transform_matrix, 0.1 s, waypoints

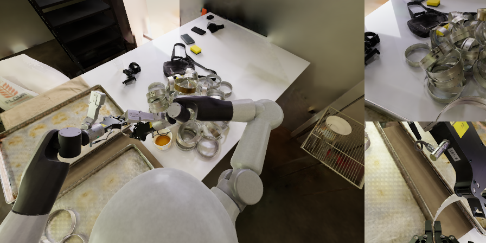R 439 -82 203, 50 69 -52, 85 -52 14, 4. L 545 -87 214, 38 -69 -61, -90 -43 -7, 18. Camera 68 -42 807, 38 -36 -85, -68 -73 0
right matrix: 0.176 0.846 0.503 0.439 0.510 -0.516 0.688 -0.082 0.842 0.135 -0.522 0.203; gripper: 0.004
left matrix: 0.213 -0.899 0.383 0.545 -0.577 -0.432 -0.693 -0.087 0.789 -0.073 -0.610 0.214; gripper: 0.018

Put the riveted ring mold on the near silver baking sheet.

right matrix: 0.175 0.845 0.506 0.439 0.508 -0.518 0.688 -0.082 0.843 0.136 -0.520 0.204; gripper: 0.000
left matrix: 0.213 -0.899 0.384 0.545 -0.573 -0.433 -0.696 -0.088 0.791 -0.072 -0.607 0.213; gripper: 0.000
